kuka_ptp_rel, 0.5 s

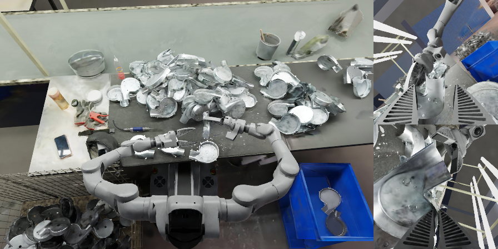R joints -24 -68 -79 -75 -58 49 -40, 578 -130 200, 35 92 -20, -16 27 95, 8. L joints 34 62 90 -95 -17 -44 -7, 465 -49 181, 24 -97 -6, -76 -15 -63, 79. Camera -107 13 1402, 47 -1 -88, 2 -100 2

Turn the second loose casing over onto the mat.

R: PTP_REL {A1 0.04, A2 0.01, A3 -0.01, A4 0.03, A5 -0.02, A6 0.08, A7 0.00}
R: GRIP(0.0)
L: PTP_REL {A1 -3.75, A2 -7.40, A3 0.06, A4 -1.60, A5 -0.51, A6 11.68, A7 -2.61}
L: GRIP(80.1)
